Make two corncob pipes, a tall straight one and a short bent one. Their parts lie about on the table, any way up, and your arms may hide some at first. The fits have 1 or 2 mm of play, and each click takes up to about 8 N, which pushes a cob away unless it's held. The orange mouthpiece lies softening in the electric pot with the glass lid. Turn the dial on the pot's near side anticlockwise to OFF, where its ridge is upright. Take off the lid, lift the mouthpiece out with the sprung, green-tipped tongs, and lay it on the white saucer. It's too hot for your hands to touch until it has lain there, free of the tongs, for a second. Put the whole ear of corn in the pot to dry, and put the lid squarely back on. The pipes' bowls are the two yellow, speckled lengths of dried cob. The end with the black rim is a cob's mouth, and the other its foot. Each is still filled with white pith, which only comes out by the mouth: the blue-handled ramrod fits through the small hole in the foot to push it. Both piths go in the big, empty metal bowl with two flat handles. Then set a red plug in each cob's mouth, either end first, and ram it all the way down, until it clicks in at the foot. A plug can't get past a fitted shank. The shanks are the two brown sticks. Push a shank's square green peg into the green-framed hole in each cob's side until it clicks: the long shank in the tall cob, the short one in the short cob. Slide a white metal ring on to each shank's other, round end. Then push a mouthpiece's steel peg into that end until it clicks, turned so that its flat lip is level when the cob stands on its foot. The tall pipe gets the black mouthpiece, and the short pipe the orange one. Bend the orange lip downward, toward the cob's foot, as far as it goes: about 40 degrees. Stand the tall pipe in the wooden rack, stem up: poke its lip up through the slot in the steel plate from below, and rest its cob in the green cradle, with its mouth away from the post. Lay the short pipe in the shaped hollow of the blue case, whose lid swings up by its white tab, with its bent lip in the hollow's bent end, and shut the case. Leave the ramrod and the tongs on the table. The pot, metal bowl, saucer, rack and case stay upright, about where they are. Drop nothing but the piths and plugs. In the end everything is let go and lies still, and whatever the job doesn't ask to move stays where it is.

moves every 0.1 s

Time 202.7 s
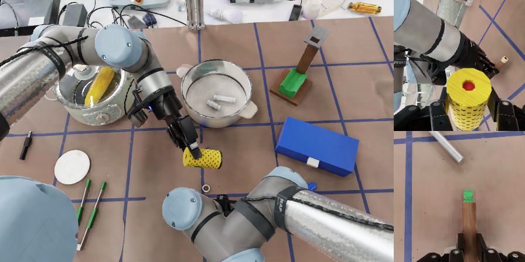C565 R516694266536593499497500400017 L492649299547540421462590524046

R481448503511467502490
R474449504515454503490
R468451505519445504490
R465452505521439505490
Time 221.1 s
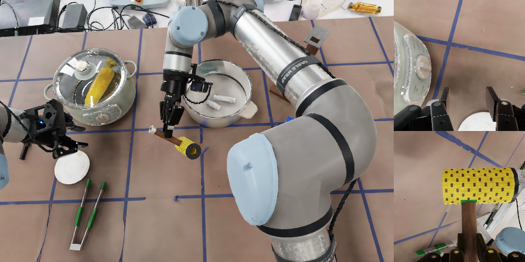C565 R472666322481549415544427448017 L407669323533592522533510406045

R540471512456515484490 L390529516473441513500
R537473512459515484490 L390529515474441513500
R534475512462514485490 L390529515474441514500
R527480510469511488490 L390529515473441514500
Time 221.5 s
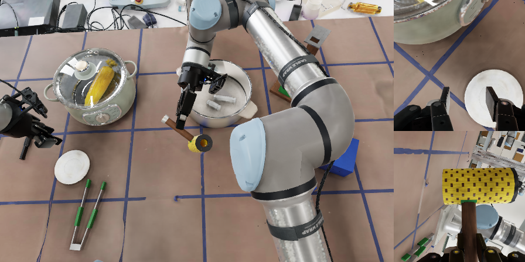C565 R481660325474521406528408472017 L380676327514598512574497432045

R521484508476509491490 L390529515473441514500
R514489505484505494490 L398528513475445513500
R508493503490503496490 L405526512477449512500
R505497502495502498490 L424521509481459509500
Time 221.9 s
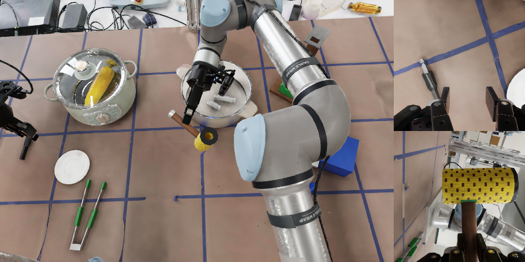C565 R485657326470507405522403486017 L355682330502600493596496474045

R502499501 L441517507485468507500
L462511504490479505500
L477507503494488503500
L488504501497493502500
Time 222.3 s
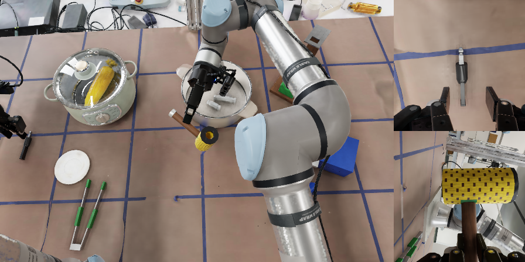C565 R485657327469506405521403487017 L344685332500599484600500495045

L494503500499497501500
L497502500
L499502500
hold
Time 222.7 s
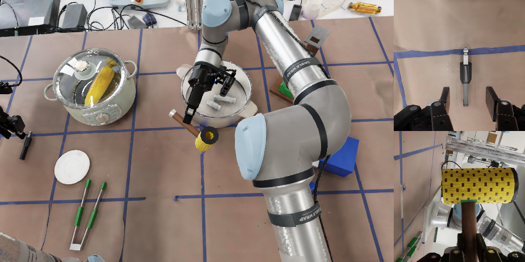C565 R485657327469506405521403487017 L343685332499599483600500497045

hold
hold
hold
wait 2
L501514499
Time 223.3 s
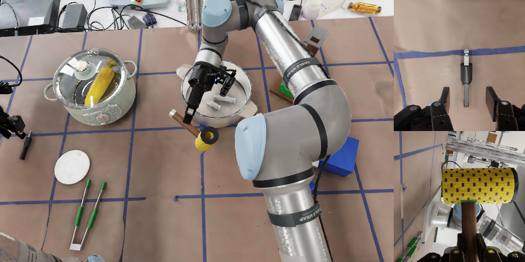C565 R485657327469506405521403487017 L343686332499599483600500497045

L500528499
L500537500
L500542500
L500536500
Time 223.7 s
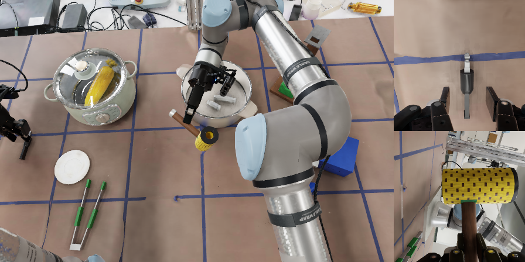C565 R485657327469506405521403487017 L343693332499599483600500497045

L500529500
L500519500499500499460
L500512500499500499460
L500506500500500499460
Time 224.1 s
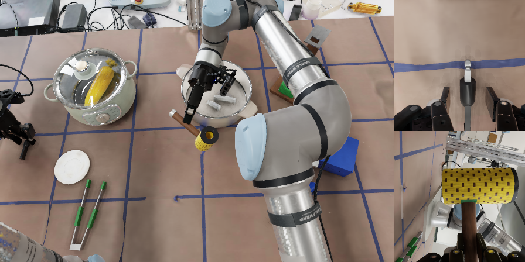C565 R485657327469506405521403487017 L343699331500598483600500497036

L500503500
L500501501500500500473
L500500501500500500482
L500500500500500500483
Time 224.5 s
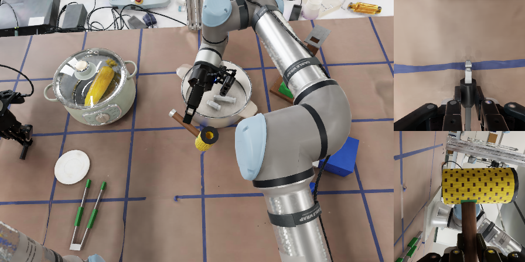C565 R485657327469506405521403487017 L343699332500599483600500497018

L500500500500500500483
L500485500
L500469500
L513455499505506503490
L524445499511511505490
L547443497520521509490
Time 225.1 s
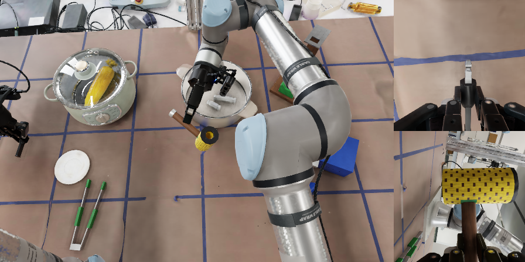C565 R485657327469506405521403487017 L345691331498599486600501493018

L565443495528529512490
L579445495534535515490
L588446495537539517490
L594448498540542518490
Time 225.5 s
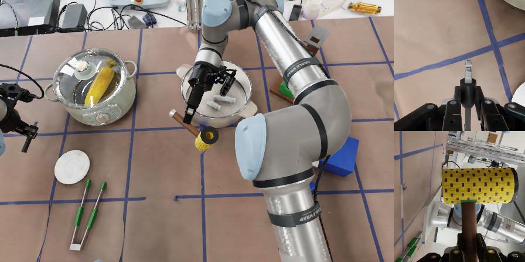C565 R485657327469506405521403487017 L360679331488599510595514472018

L598450500541544520490
L601452503542546521490
L603454506543547523490
L605456508544547524490
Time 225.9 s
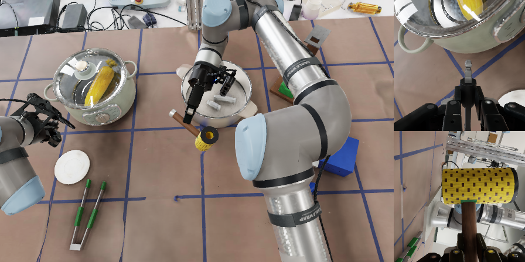C565 R485657327469506405521403487017 L386667332484584552572546448018

L606457510544547525490
L607459512545547526490
L607461513545547527490
L607465515545546528490
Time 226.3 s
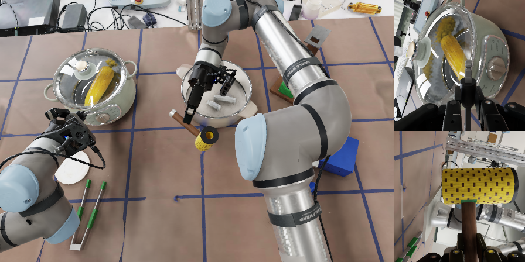C565 R485657327469506405521403487017 L408659336494560580542574448018

L608468517546545529490
L609473521546545529490
L609478523547544529490
L605483524545541528490
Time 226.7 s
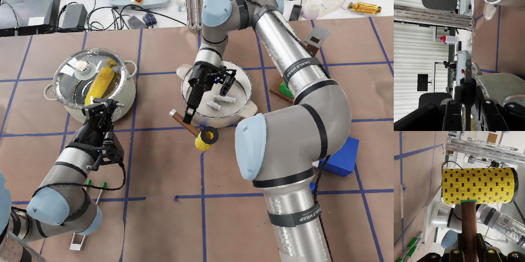C565 R485657327469506405521403487017 L436650343521524595502597475018

L602488523544539527490
L586495511534530521490
L570500499524521515490
L551503492515513509490
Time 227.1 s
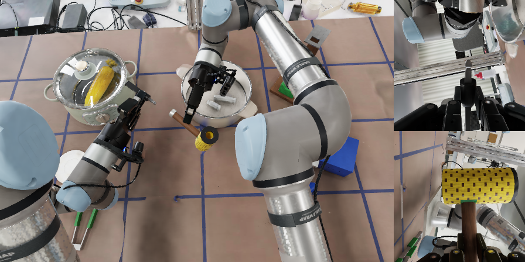C565 R485657327469506405521403487017 L458649346544502590481598507018

L535504489508507505490
L522503491504503502490
L512502494
L506500497
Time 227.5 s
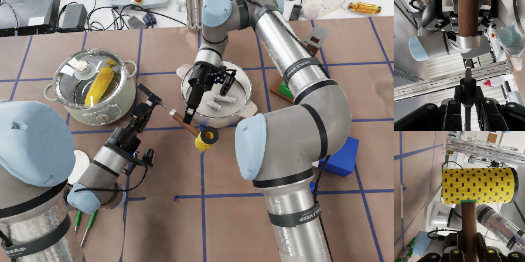C565 R485657327469506405521403487017 L464650344548499588479597513018

L503500499
hold
hold
hold
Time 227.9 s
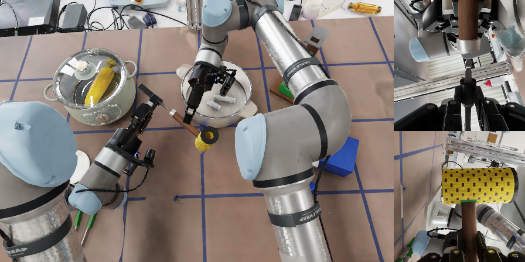C565 R485657327469506405521403487017 L465650344547498588479597513018

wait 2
L500499499
L501499498
L502500497
L503500496
L504501496
L504501496
L504501496
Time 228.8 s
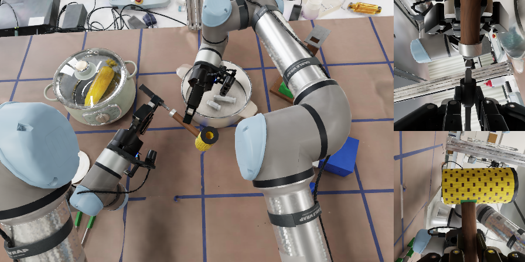C565 R485657327469506405521403487017 L466649343547498588479597513018

L504502496
L504502497
L504502497
L504502497
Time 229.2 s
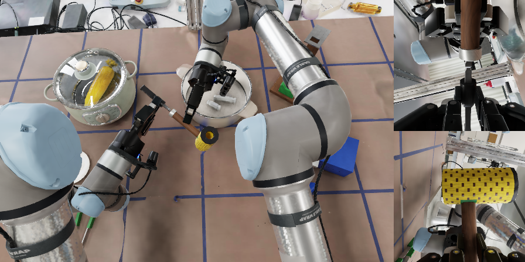C565 R485657327469506405521403487017 L467650342547498588479597513018

L504502496
L505502495
L506503494
L507503494
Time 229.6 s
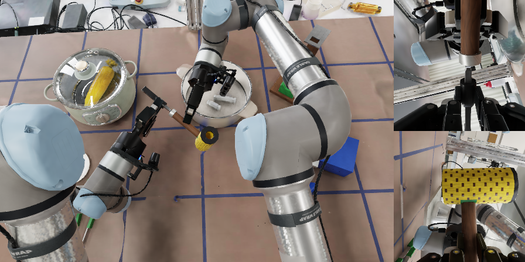C565 R486657327469506405521403487017 L468650342547498588479597513018

L508503493
L508503493501500500490
L508503493
L508503493
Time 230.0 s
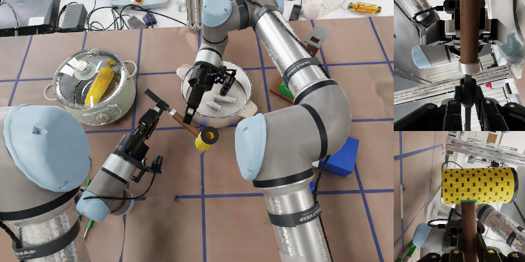C565 R486657327469506405521403487017 L470651340547498588479597514018

L508503493501499500490
L508503493
L508503493
L507502494
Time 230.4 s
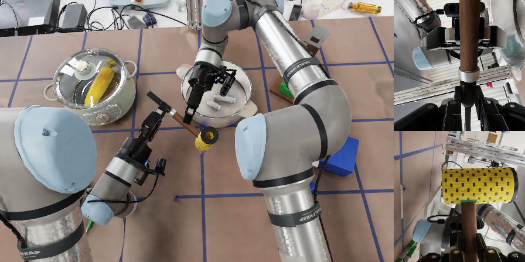C565 R486657327469506405521403487017 L471651339546497589479597514018

L505502496
L503501497
L502501498
L502500498
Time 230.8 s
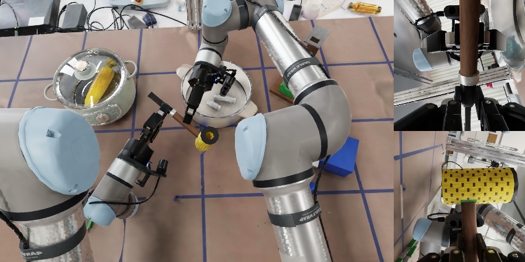C565 R486657327469506405521403487017 L472652338546497589479597514018

L502500498
L502500499
L502500499
L502500499
L502500499
L501500499
L501501499
L502501498
L501500498500500500527
L501500498500500500527
L501501498500500500527
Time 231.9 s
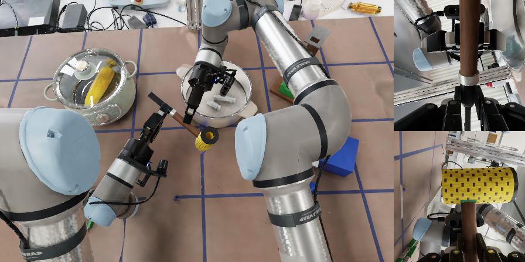C565 R485657327469506405521403487017 L472652338546497589479597514023

L501501498500500500527
L500501498499500500516
hold
L492498485
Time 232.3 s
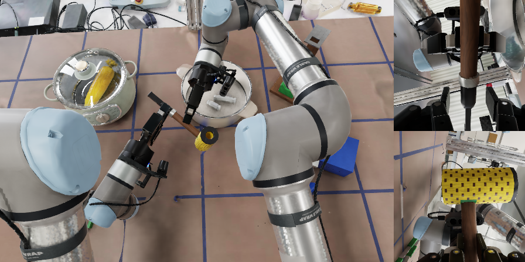C565 R485657327469506405521403487017 L472652337546497589479597514045

L485495472
L485480469497511502500
L488467471495521504500
R520495510512508498490 L493458478493529505500
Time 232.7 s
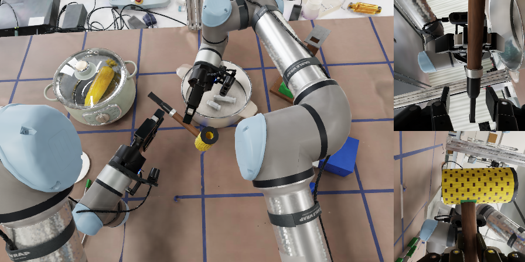C565 R485657327469506405521403487017 L469650332550499587479597513045

R538491519525517496490 L497453483492533506500
R558486529537526494490 L499458487493530505500
R571484534545532493490 L499464490494525503500
R581486536548534491490 L499474493496517502500
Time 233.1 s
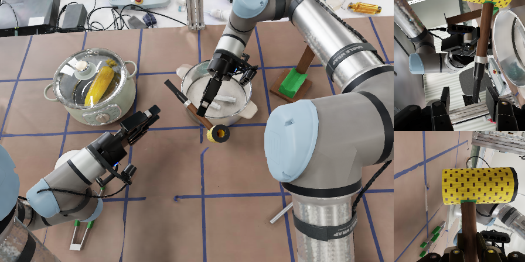C565 R497655333454532417512410459017 L469639328571509569477597512045

R588488537549536491490 L499483496498510501500
R593491537548535490490 L499490498499505500500
R597494537547535490490 L499494500
R601498535545533491490 L499497500
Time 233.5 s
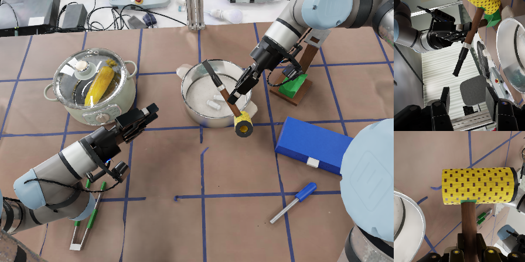C565 R519653342438563453489434426017 L469636327576510565477597511045

R604500534543531491490 L500498501
R606503533540529492490
R608506532538528492490
R612506534537526494490
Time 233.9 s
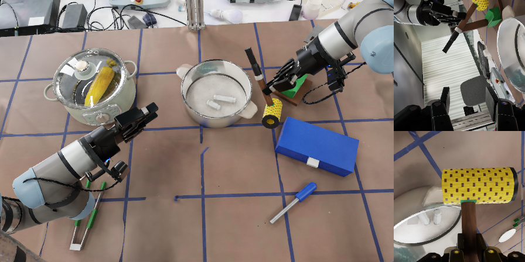C565 R544654351436577493465463414017 L469636327576510564478597512045

R616506535536525495490
R608509536533523496490
R600513536530521497490
R576524531524516498490
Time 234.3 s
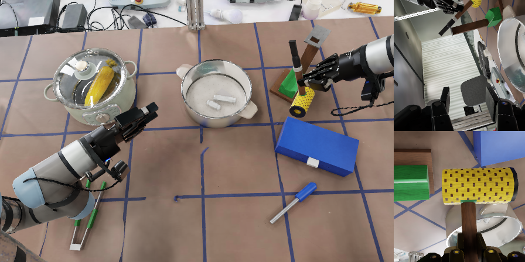C565 R570656360441576527447489416017 L469636327576510565478597512045

R555534525518512499490
R534547517512507500490
R520556511507504501490
R513551512505502502490
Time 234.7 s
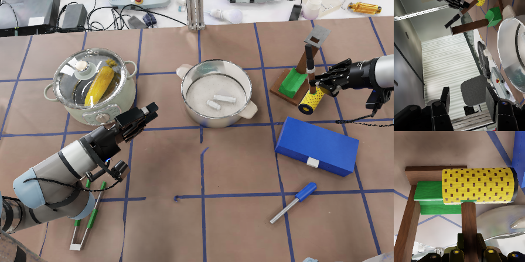C565 R581666365444572540441499419017 L469636327576510565478597512045

R510543515504501503490
R511528521504501504490
R512516526504500505490
R514507530504500506490
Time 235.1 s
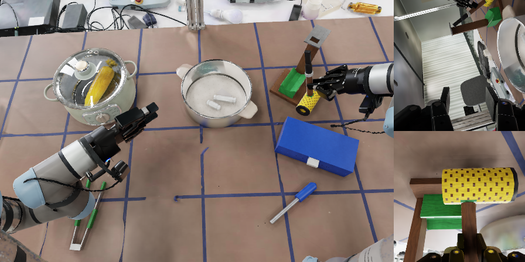C565 R583675369442569543440500420017 L469636327576510565478597512045

R515502532504500506490
R512500525504500505490
R508500517502500504490
R505500510
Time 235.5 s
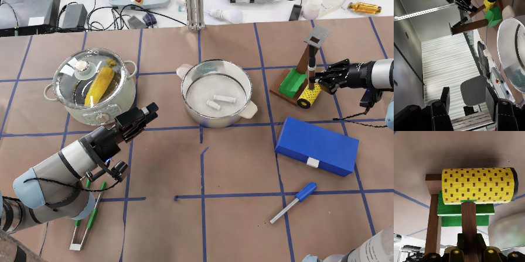C565 R586675375439566545440500420017 L469636327576510565478597512045

R503500505
R501500503
R501499501
hold
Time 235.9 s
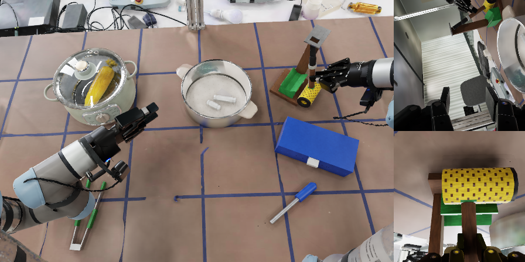C565 R586675376439565545440499420017 L469636327576510565478597512045

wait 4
R499499500
R498497500
R498497500
R498497500
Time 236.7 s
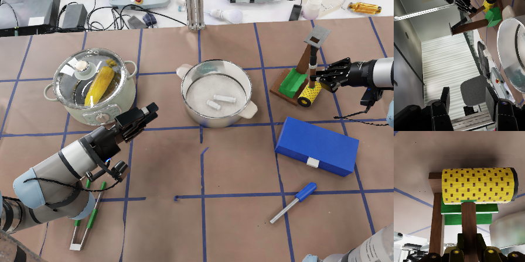C565 R586675377439565545440499420017 L469636327576510565478597512045

R498496499
R498495499
R499494499
R499493500
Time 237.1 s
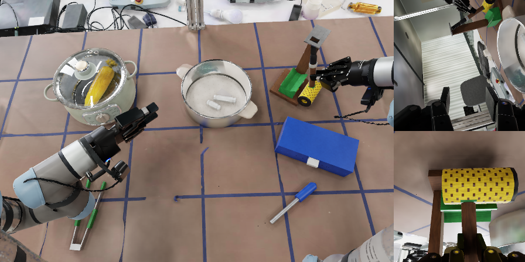C565 R586673376439565545440499420017 L469636327576510565478597512045

R499493500
R499492500
R500494500
R500496500
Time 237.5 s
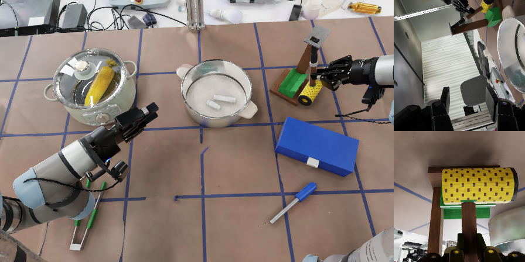C565 R586672376439565545440499420017 L469636327576510565478597512045

R500498500
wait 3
R497493503501500501490
R495485504
R492479506502500502490
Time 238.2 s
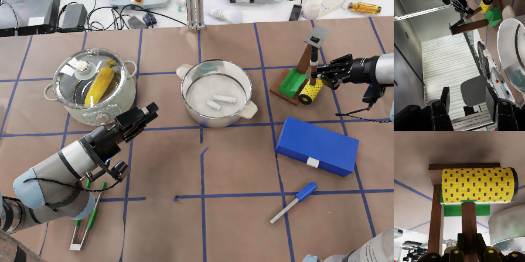C565 R586670377439565545440499420017 L469636327576510565478597512045

R490474507
R488475509504500505490
R486477510506500507490
R484484511510500512490
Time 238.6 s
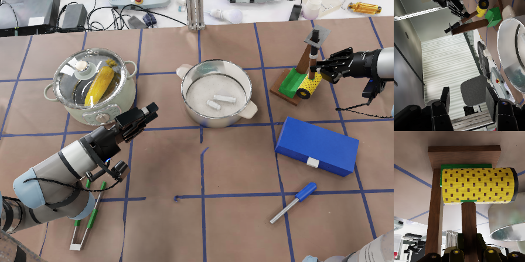C565 R583664379436561547440500420017 L469636327576510565478597512045

R483490512513500516490
R483498512515500519490
R484502511515500521490
R488506509512500517490
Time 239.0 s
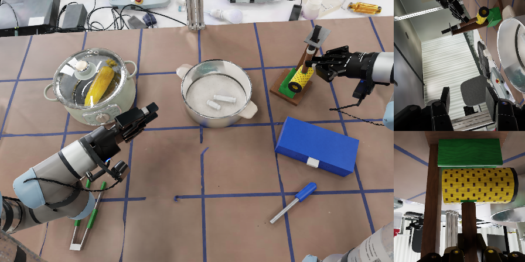C565 R579662382429546553440501420017 L469636327576510565478597512045

R491508506509500513490
R494510503505500508490
R497512501502500503490
R499510500
